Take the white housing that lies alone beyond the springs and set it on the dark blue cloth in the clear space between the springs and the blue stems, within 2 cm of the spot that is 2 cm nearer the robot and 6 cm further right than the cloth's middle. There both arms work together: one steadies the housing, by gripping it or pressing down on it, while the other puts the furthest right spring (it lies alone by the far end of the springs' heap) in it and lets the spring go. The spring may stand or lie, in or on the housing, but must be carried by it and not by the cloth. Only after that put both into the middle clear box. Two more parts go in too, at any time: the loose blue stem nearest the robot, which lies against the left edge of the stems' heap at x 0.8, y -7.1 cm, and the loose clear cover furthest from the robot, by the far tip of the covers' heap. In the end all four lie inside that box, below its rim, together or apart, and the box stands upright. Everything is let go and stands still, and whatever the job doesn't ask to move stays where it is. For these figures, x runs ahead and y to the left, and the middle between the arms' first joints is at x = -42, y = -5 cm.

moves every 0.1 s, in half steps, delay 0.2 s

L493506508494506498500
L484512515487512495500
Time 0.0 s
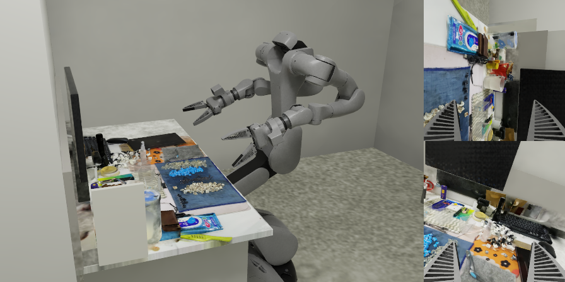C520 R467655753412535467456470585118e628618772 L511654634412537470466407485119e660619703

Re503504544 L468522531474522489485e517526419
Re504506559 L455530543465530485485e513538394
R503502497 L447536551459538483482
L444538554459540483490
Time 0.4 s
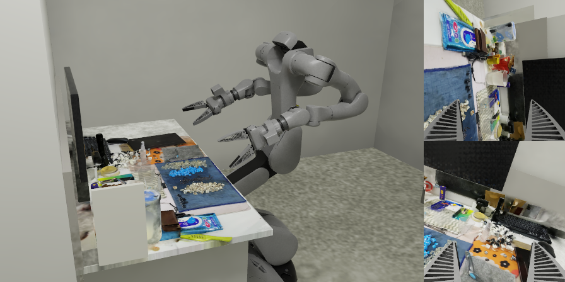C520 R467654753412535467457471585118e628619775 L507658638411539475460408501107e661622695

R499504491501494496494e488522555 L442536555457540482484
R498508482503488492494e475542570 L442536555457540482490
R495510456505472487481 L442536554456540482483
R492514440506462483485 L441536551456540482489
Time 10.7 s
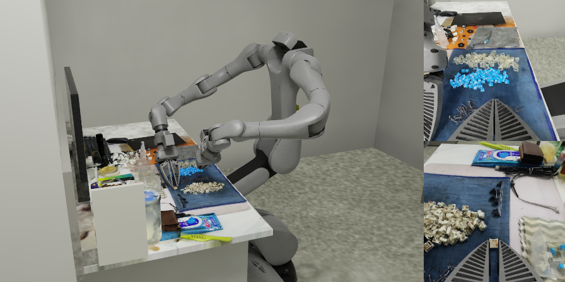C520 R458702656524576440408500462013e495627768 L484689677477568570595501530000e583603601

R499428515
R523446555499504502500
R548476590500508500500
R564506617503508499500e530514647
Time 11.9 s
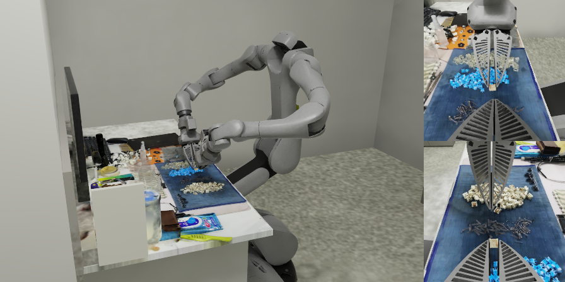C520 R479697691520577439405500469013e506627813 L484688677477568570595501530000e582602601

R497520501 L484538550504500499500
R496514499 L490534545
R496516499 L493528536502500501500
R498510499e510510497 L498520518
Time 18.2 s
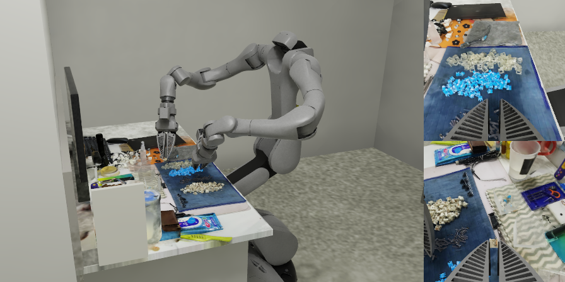C520 R443681684497585448400501508013e492623789 L481694687481574564596500529017e574606604

R430502475 L486506516490502498500
R454498479 L494502506
R480496484 L499502497
R493494491 L502506494
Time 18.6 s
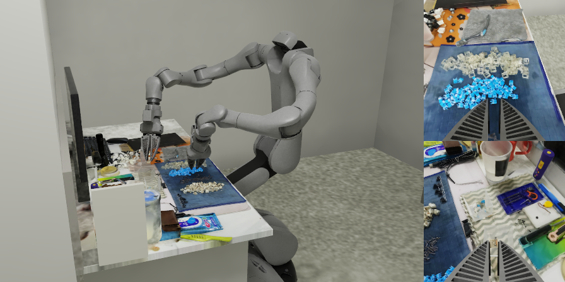C520 R427682680495586449401501512013e488618778 L477696693484581557596501526017e564607607

R500494494 L502506494
R501494496 L501504498
R501494496
R499496496
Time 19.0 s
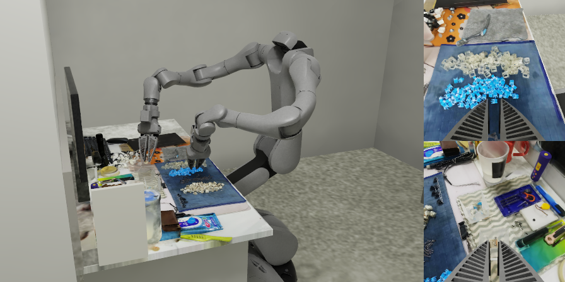C520 R425682679495586449401500511013e487617777 L477696693484581556596501526017e564607608

R501498498
R501498498
hold
R501512498 L498508510500496500500
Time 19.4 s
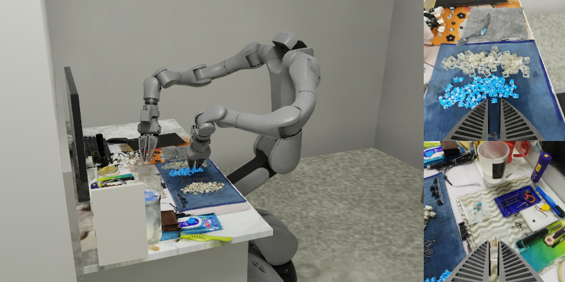C520 R425682679494586449401500511013e488617777 L477696693484581556596501526017e563607608

R502524501 L495514519500492500500
R501540496 L495518526501492498500
R502548490 L497518526503494499500
R502546484 L500516519
R502540482 L502516511
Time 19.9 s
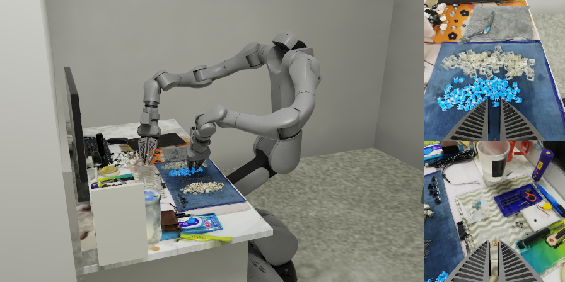C520 R425686678494586448401500511013e488618776 L475699695482582555595501531017e563609609

R502532484 L502516507
R500526487 L501514504
R500516494 L501508503
R501510498 L499504502
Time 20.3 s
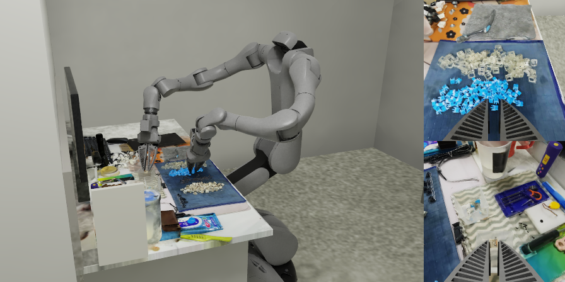C520 R425692675495586448401500511013e490620772 L475702697482581555595500532017e562611610

R499506502502502501514 L499502504499500502495
R499506502502502501507 L499502502499500502495
R501506503 L501500503500500500495
R502504501 L501502503500500500495
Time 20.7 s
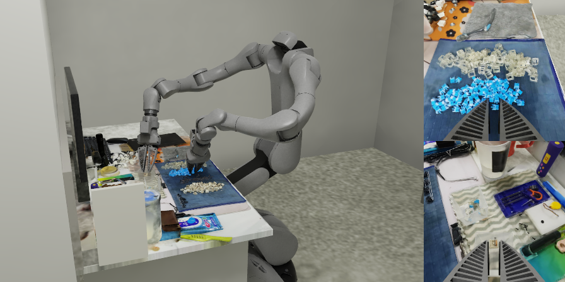C520 R425693674494586449401500511019e490621771 L475702697481581555595501532013e562612610

L501500503500500500495
L502500501500500500495
L502500501500500500495
L500500500500500500495
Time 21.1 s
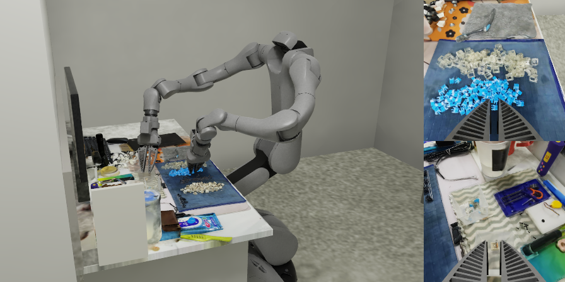C520 R425694674494586449401500511020e490621771 L475702697481581555595501532011e562612610

R500490506 L500500500500500500508
R502480513
R500462517
R500448517
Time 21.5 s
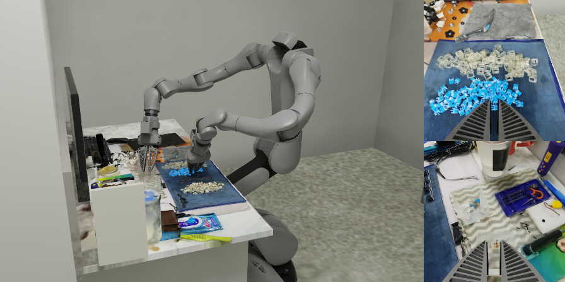C520 R425693675494586449401499511020e490620772 L475702697481581555595501531011e562612610

R501440522499494502500
R505438527501488503500
R509464535512470509500
R510486538518456515500
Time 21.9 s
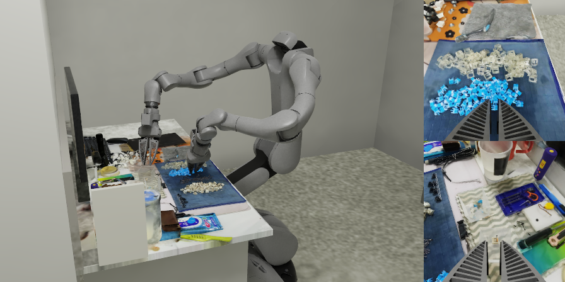C520 R426684679495586450400499509020e488617776 L475702697481581555595501531011e562612610

R505490538519450518500
R503492539518448519500
R505494540519446518500
R508496541519448518500
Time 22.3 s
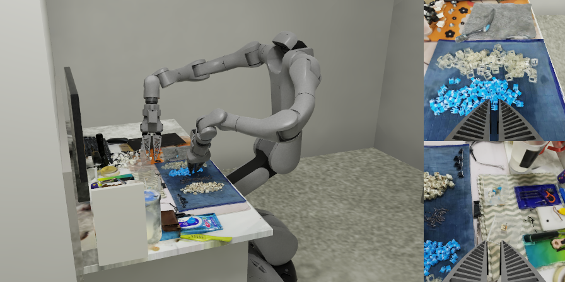C520 R430684687501592461403491477020e484610781 L475702697481581555595501531011e562612610

R508498541521448518500e484452515
R513500541521446518500e484448515
R509486535517446517500
R508490537519446518500
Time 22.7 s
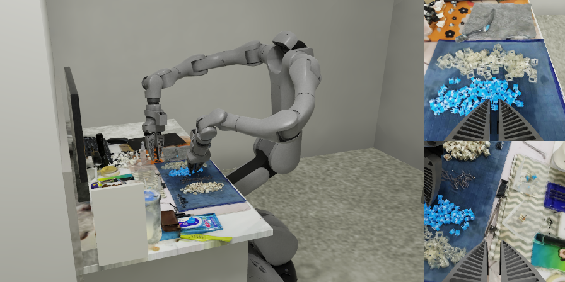C520 R433686696502597476420487441020e482604783 L475702697481581555595501531011e562612610

R512500538521448518500
R514502537522446516500e490456509
R513502534522446516500e489450507
R503492522519446518500
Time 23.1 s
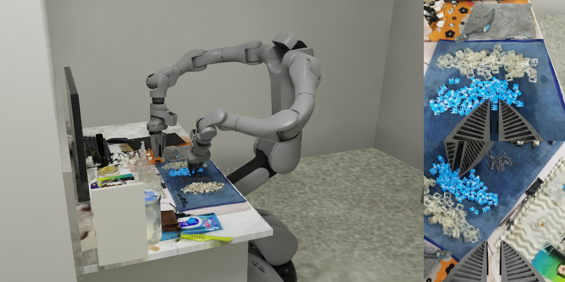C520 R436687704496600491449490414020e481598785 L475702697481581555595501531011e562612610

R503510520514458514500 L500488500
R509532529510470508500 L500476500
R503538520505486504500e498482506 L495446496
R498540510e495480496 L492422493
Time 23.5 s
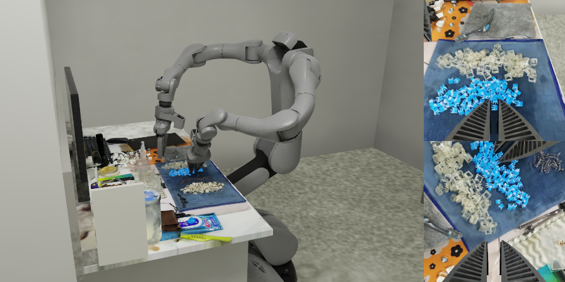C520 R437690709487599501480498402020e480592786 L476702697481582555595501532011e562611610

R491510495 L450424473494486498500
R495498496 L411436459489472494500
L386442457489466494500
Re496468494 L377446458489466496500
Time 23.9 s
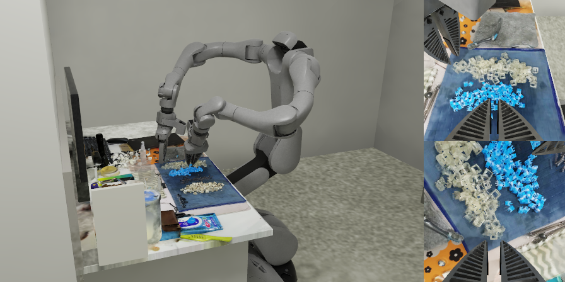C520 R437696711486599502484500401020e479590786 L470690693479584551593500538011e559606610

Re495464492 L373454456487466495500
R490486492 L371460456487466495500
L381478459494480498500
R502504505 L392496463
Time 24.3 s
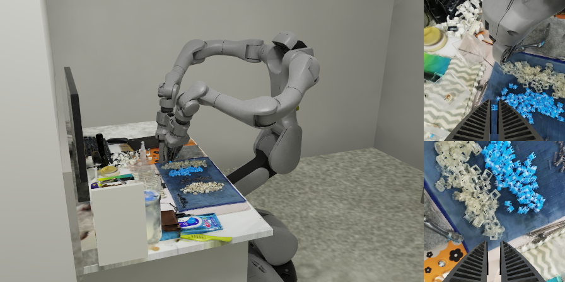C520 R437696711486599502484499401020e479587786 L447683683473589537580499560011e543599617

R501504503e496472492 L420502473
Re496468492 L443498486
R493490495 L471498498
L489494502
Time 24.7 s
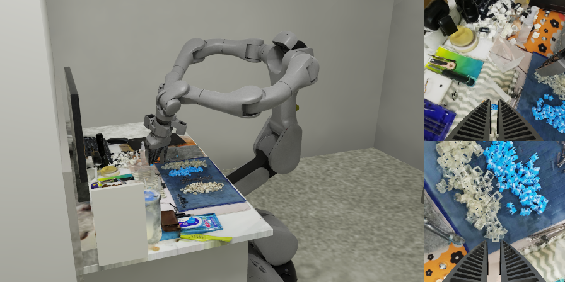C520 R438696712487599502484500401020e479585785 L429683675472590534576500565010e532592627

R502504505 L497494503
R503504503 L499496502
L499496504
L497496501
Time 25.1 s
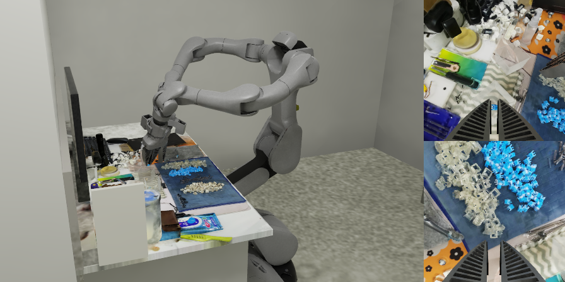C520 R437696712486599502484499401020e478583785 L427683675471589534576500564010e530591629

L497496501
hold
hold
hold
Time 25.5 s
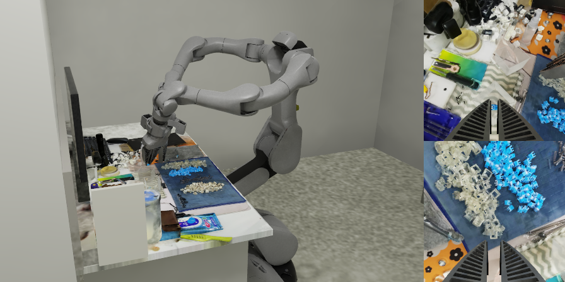C520 R437696711486599502484499401020e478583785 L426683675471589534577500564010e530591629

hold
R497510501 L499514502
R494520500500496500500 L499528502
R493526502 L495542507
R494528504 L491548512
R496524505 L489546517
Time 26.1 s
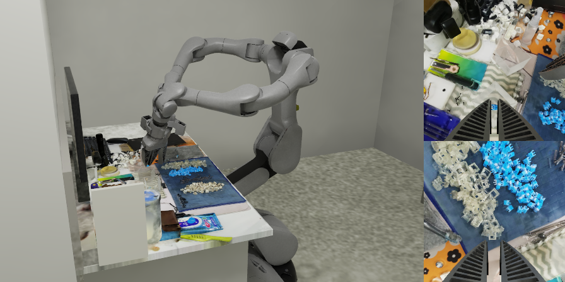C520 R437698711486599501484499401020e478583784 L426685676471589535577500564010e529592630

R498520506e498498493 L491542518
R499516504e499494491 L493534514
R497508497 L494528511
R497504497 L498518506
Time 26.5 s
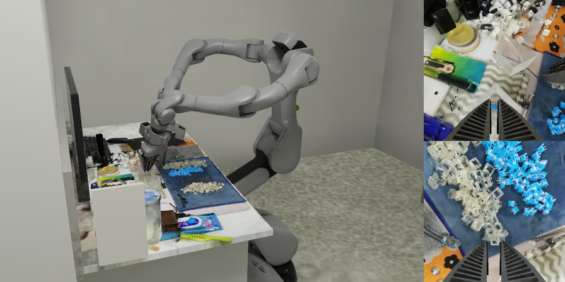C520 R437703712486599502485500401020e478585783 L424693678471589535577500564010e527595635

R497504501 L501508504
R499504502 L500504500
R501504503 L500504500
R501504503 L501504498
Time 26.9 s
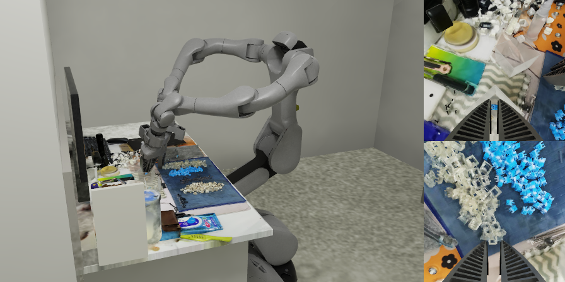C520 R436703711486599501485499401020e478584782 L423696679471589535577500564010e526595637

R501504503
hold
hold
hold
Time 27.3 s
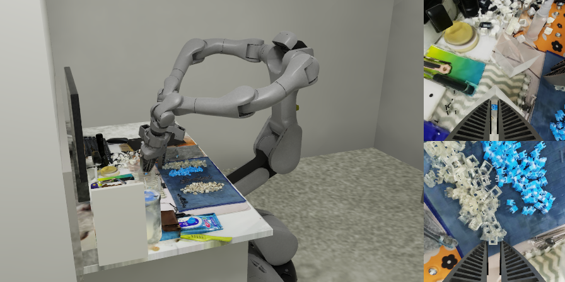C520 R436703711486599501485499401020e478585782 L423696679471589535577500564010e526595637

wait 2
R500500500500500500495 L500500500500500500514
R500500500500500500495 L500500500500500500507
R500500500500500500495
R500500500500500500495
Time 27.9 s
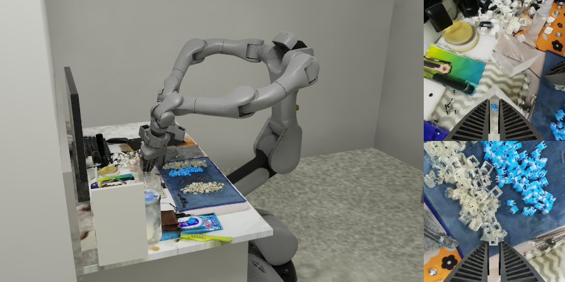C520 R436703711486599501485499401016e478585782 L423696679471589535577500564017e526596637

R500500500500500500495
R500500500500500500495
R500500500500500500495
R500500500500500500495
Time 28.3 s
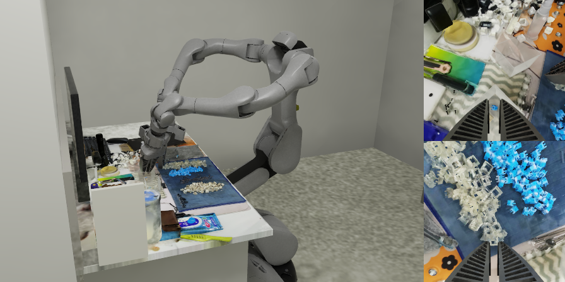C520 R436703711486599501485499401012e478585782 L423696679471589535577500564018e526596637

R500500500500500500508 L503490497
L506482494
L509470488
L510460489
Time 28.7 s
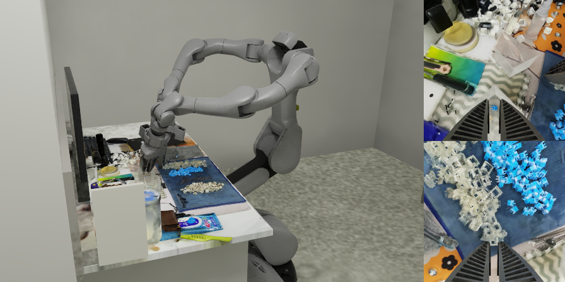C520 R436703711486599501485499401012e478585782 L423695679471589534577500564018e527595636

L512440485
L514430484
R500488500 L536442466506494506500
R500478500 L558460451511488510500
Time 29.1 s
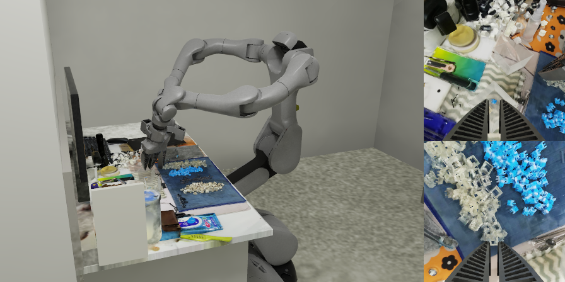C520 R436703711486599501485499401012e478585782 L426687676471590534577501564018e531594630

R500452500 L588490428513482511500
R501432496e499452508 L600500423515482512500
R498410489e500442506 L599512427512484507500
R495398490 L591516437511486504500
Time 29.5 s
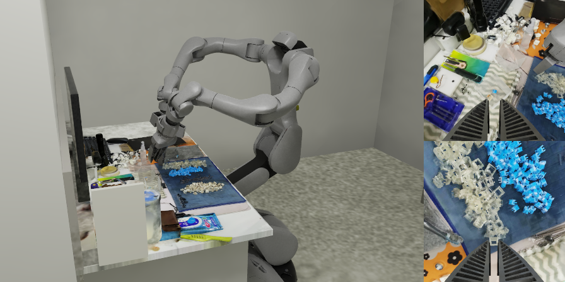C520 R437698712486599502485500401012e478582783 L435676667459583539572503570018e548599614

R485416448500498517500 L566512458509490503500
R474440408503496533500 L549514475506494502500
R472468384504496536500 L526508492
R472482377503496533500 L511506500e513492494
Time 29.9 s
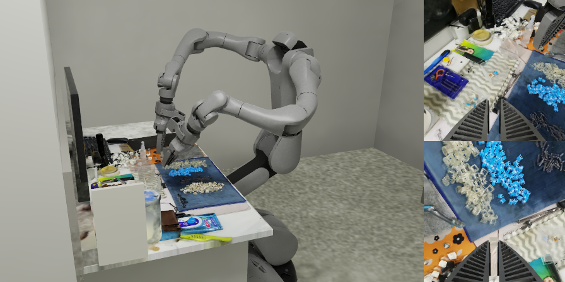C520 R434683706480598503485500401012e478573780 L449676656452578540565501576018e570605605

R477502387502498518500e516518385 Le504488495
R484516396502498505500e524532394 L498494499
R490518426 L496492499
R501518451 L499494502
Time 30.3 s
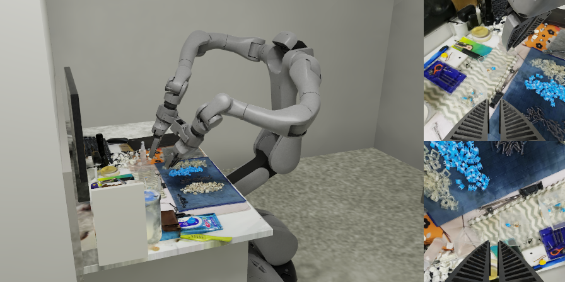C520 R428680684463593504487499401012e480574760 L452678656452578540565501576018e573605604

R505508474 L499496502
R506502489
R508500496
R506500496
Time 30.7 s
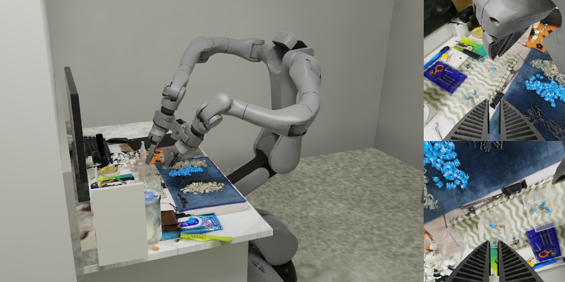C520 R426682676462592505488500401012e483579750 L452678656451577540565501576018e573605604

R506498496
R506498496e500490500
R504500499
R496496499
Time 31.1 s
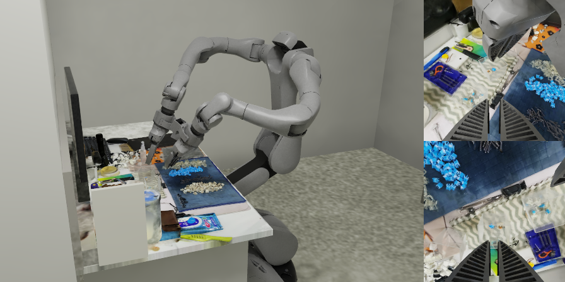C520 R427683676463593505487500401012e483579750 L451677656451577541565500576018e573605604

hold
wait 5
R499512502
R497524503
R492538504
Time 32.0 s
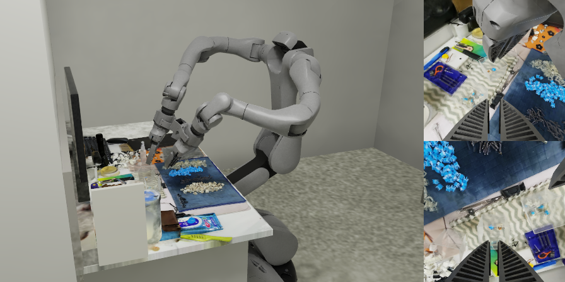C520 R427682676463593504488500401012e483579750 L451677656451577541565500576018e573605604

R490546503
R489544502
R489540502
R490530503e505512493
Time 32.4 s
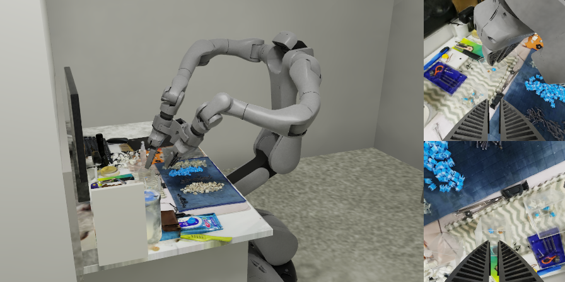C520 R426689676463593504487499401012e484582749 L451677656451577541565500576017e573605604

R492526504e505508493
R499512497500500500514
R501504498500500500507
R504504501
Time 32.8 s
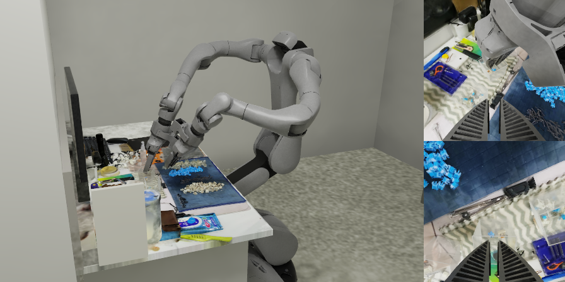C520 R423694677463593504487500401014e485585747 L452677656451577541565500576017e573605604

R504504501
R504504501
R504504501
R506494500
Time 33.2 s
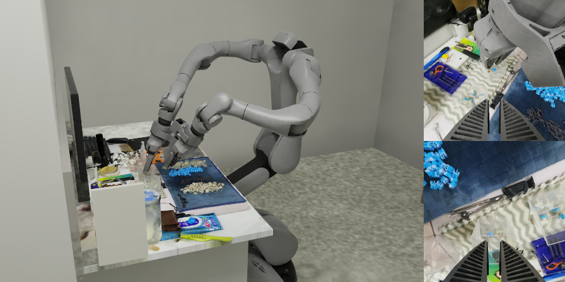C520 R423694676462593504487500401019e485585747 L451677656451577541565500576017e573605604

R510482502
R508462501
R507448498
R511434504
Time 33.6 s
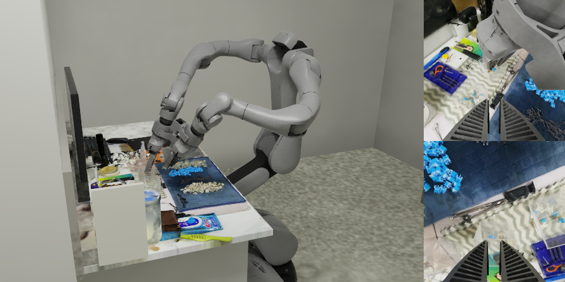C520 R425693677463593505488500401019e484583748 L451677656451577541565500576017e573605604

R516426514
R523432542
R527442565
R519458558
